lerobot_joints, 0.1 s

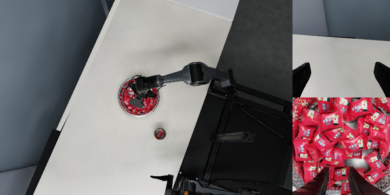R joints 28 128 -99 2 66 -61, 392 -84 63, 0 -1 -100, 100 -8 0, 30. L joints 17 24 -45 -3 46 3, 190 335 339, 92 12 -37, 13 -99 -1, 100. Camera 282 164 1463, 6 -16 -98, -93 -35 0
{"right_j1.pos": 27.5, "right_j2.pos": 128.4, "right_j3.pos": -99.2, "right_j4.pos": 1.8, "right_j5.pos": 65.5, "right_j6.pos": -60.6, "right_grip.pos": 30, "left_j1.pos": 17.4, "left_j2.pos": 24.4, "left_j3.pos": -44.5, "left_j4.pos": -2.6, "left_j5.pos": 45.9, "left_j6.pos": 2.8, "left_grip.pos": 100}

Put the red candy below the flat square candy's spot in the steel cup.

{"right_j1.pos": 26.7, "right_j2.pos": 129.4, "right_j3.pos": -100.0, "right_j4.pos": 2.5, "right_j5.pos": 65.6, "right_j6.pos": -62.2, "right_grip.pos": 29, "left_j1.pos": 17.4, "left_j2.pos": 24.4, "left_j3.pos": -44.5, "left_j4.pos": -2.6, "left_j5.pos": 45.9, "left_j6.pos": 2.8, "left_grip.pos": 100}
